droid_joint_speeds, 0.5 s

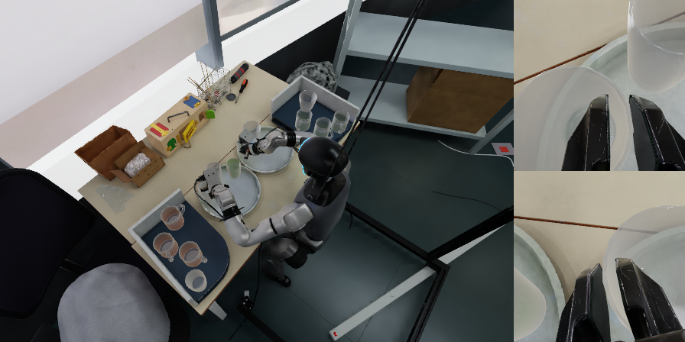R joints -69 -30 44 12 77 52 -39, 412 -35 87, 75 17 -64, 38 -91 19, 10. L joints -47 56 -21 0 -60 57 2, 393 177 89, 73 -25 -64, -37 -93 -7, 12. Camera -148 498 1164, 34 -39 -85, -76 -65 0

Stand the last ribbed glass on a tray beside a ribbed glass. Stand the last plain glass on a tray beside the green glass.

[-0.18, -0.07, -0.17, -0.05, 0.27, 0.25, -0.18, 0.76, -0.17, 0.12, 0.13, -0.07, -0.20, 0.29, 0.05, 0.74]
